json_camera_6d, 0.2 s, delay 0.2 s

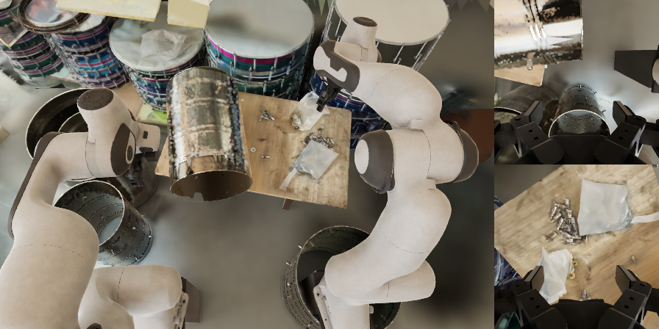R 294 -227 1132, -12 54 83, -67 58 -47, 85. L -306 13 901, -1 45 89, 5 89 -45, 85. Camera 1123, 1 -47 -88
{"right": {"position": [0.294, -0.227, 1.132], "rotation": [0.736, 0.610, -0.294, -0.666, 0.577, -0.472], "gripper": 0.085}, "left": {"position": [-0.306, 0.013, 0.901], "rotation": [0.999, -0.038, 0.032, 0.048, 0.894, -0.445], "gripper": 0.085}}

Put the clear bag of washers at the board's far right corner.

{"right": {"position": [0.281, -0.273, 1.227], "rotation": [0.586, 0.720, -0.372, -0.791, 0.408, -0.456], "gripper": 0.085}, "left": {"position": [-0.306, 0.013, 0.901], "rotation": [0.999, -0.038, 0.032, 0.048, 0.894, -0.445], "gripper": 0.085}}
